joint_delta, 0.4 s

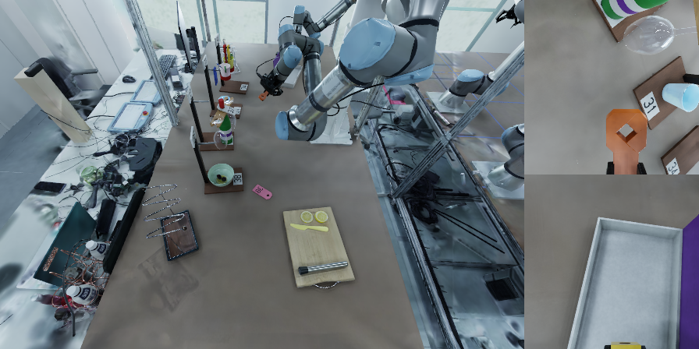R joints 55 -128 102 -11 135 -23, 212 -668 134, 4 34 -94, 99 -12 0, 24. L joints -26 -155 -101 93 94 47, 401 16 274, 33 -40 -85, 74 -44 50, 22. Camera 403 1107 996, 1 -59 -80, -100 -4 2

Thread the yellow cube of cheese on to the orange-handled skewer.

R519492511485515485476 L500500500500500500479
